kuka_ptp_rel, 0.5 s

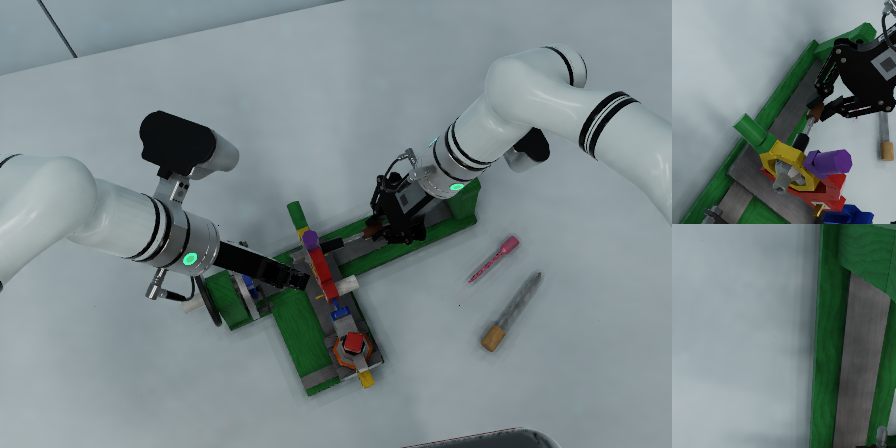R joints 57 99 -130 -39 -85 -63 -87, 363 -74 80, -5 44 -90, -99 -13 -1, 13. L joints -57 -79 138 70 66 63 -167, 310 49 184, -17 -53 -83, -61 -61 51, 25. Camera 112 49 1063, 26 -7 -96, -26 -97 0

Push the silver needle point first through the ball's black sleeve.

R: PTP_REL {A1 0.22, A2 0.14, A3 -0.28, A4 -0.85, A5 -0.23, A6 0.17, A7 1.27}
R: GRIP(0.0)
L: PTP_REL {A1 0.21, A2 0.38, A3 0.07, A4 0.47, A5 0.22, A6 -0.27, A7 -0.27}
L: GRIP(25.2)
